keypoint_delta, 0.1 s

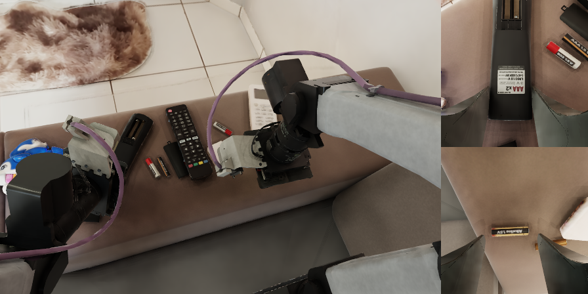R 212 551 254, 0 100 4, -25 -4 97, 59. L -121 558 212, 26 52 81, 95 -1 -30, 46. Camera 578, 13 88 45, 99 -15 0

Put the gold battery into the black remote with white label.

R499509503500497497504502488 L500505499485501505515501495
